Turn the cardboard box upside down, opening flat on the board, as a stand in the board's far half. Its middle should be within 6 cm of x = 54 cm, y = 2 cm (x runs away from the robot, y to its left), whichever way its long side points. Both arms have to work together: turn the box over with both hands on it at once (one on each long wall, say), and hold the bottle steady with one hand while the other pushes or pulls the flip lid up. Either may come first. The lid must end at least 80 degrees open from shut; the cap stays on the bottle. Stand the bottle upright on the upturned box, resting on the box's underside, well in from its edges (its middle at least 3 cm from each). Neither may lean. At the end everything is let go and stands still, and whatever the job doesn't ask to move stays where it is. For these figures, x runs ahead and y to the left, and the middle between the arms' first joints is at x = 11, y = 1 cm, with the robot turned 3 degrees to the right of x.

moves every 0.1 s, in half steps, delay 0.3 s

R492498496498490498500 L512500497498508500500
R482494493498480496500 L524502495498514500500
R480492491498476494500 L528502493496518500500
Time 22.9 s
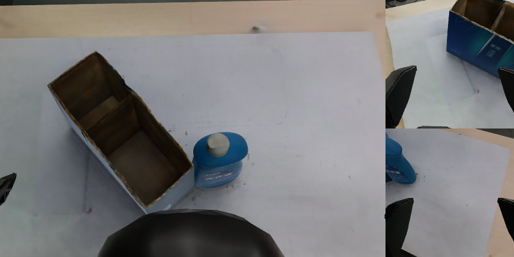C570 R567633273466559573592502540082e570631212 L430641287529563573594498465082e428636227

R476492493498476494500 L532500494498518500500
R476490493498476496500e513472485 L534502494496518500500
R472490493498474496500e515468485 L536502494498520500500e491486490
R474488495500476498500 L532502494498518500500e491484490
R474488499504478496500 L534498496500516500500
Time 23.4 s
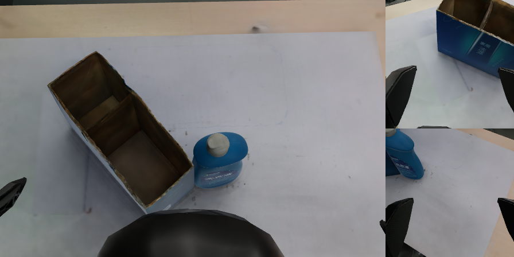C570 R564632272459561568586500551082e571630212 L435642287536563569590496457082e428636227

R474490499502480496500 L534498500500514502500
R472492499500478494500e514472497 L536502498498514502500
R468492498498476494500e516466495 L536506496496516502500
R474494499500482496500 L526504497498512502500
R474494507502484500500 L524506497498510504492
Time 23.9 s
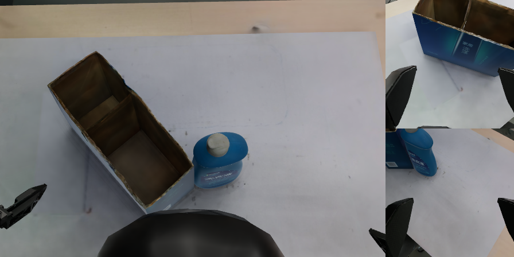C570 R559630271451563560576498565082e573625211 L442642286544564563584494447082e427634226

R474500509502486498500 L526506499498510504492e494490500
R467500510500484496500e514476509 L532508500498512504495e494490502
R466502508500484496500e514472509 L536508498496514500500
R464500508500482498500 L534508498498514500500
R470498508502486500500 L526508497498510502500
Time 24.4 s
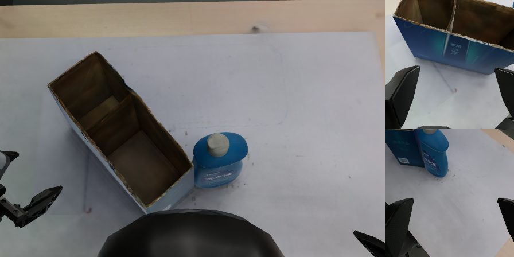C570 R553630272445564553567496574082e576621212 L448644285548566558580495440074e426634228

R471502511500486498500 L526508497498510504495
R471504513500488498500 L528508499498508504495
R469506514500488500500 L528508499498510502500
R469506514500488500500 L528510497498510502500e496492508
R471508515500488500500e511480523 L528510497496510502500e496492508
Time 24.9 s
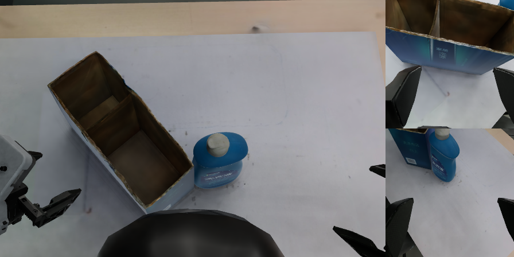C570 R547630274441565547558494581082e578618215 L455645285552567553575494434071e426634230

R471508515498488500500e511478523 L532508496496510502500
R477504511500490502500 L522506499498506502500
R477502515502492504500 L522508495498506502500
R477506517502492504500 L526508493498506502500
R475506521500490504500 L530506494498506504500e493488512
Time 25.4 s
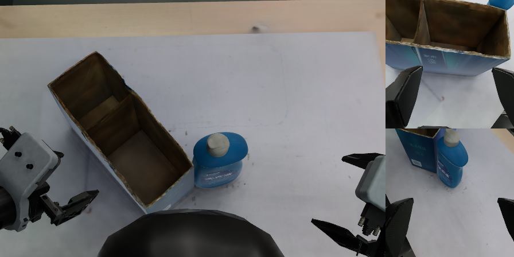C570 R540632277437566541550494586082e580615221 L460647285554569548571494429069e426633233

R475508521500490506500 L533508490496508504500
R475508519500492506500 L533506490496508502500
R479508517500494506500 L526506493496506500500
R479508517500494506500 L524506491496506502491
R479510519500492508500e501496520 L525506489498504502491
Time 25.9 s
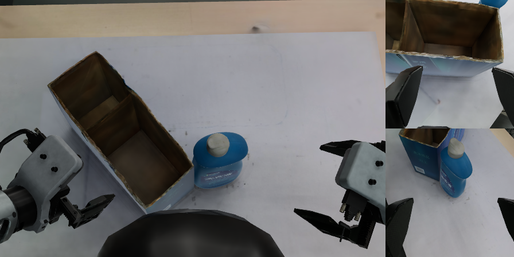C570 R535633281432563537544495590082e581615226 L466648284554571546568496426069e426632236

R479512523502492508500e499498522 L527506487498504502495
R481512523501494510500 L527504487498504502500
R481508523503494510500 L527504489498504502500e482468499
R485508521502494508500 L527504487498504502500e478458493
R489506517504496504500 L520502493
